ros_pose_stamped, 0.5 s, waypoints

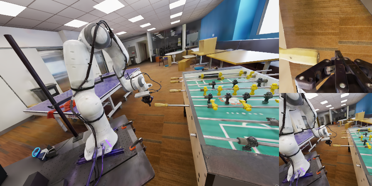R 446 132 79, 14 -16 -98, -68 70 -21, 0. Camera 109 -543 569, 33 85 -41, 88 -43 -20
pose: {position: {x: 0.4459, y: 0.1321, z: 0.0793}, orientation: {x: -0.375, y: 0.921, z: -0.102, w: 0.032}}
gripper: {position: 0.0000}

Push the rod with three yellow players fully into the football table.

pose: {position: {x: 0.4522, y: 0.1323, z: 0.0779}, orientation: {x: -0.373, y: 0.921, z: -0.103, w: 0.041}}
